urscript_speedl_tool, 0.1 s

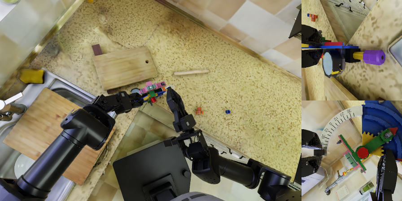R 167 592 157, -39 0 92, -72 -62 -31, 14. L 58 716 148, 65 71 27, -38 0 92, 6. Camera 799, 14 97 19, 99 -14 0

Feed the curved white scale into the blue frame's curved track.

speedl(in_tool([-0.006, -0.005, 0.005, 0.00, 0.00, 0.00]), a=5) # right
rq_move(255) # right
speedl(in_tool([0.000, 0.000, 0.000, 0.00, 0.00, 0.00]), a=5) # left
rq_move(255) # left
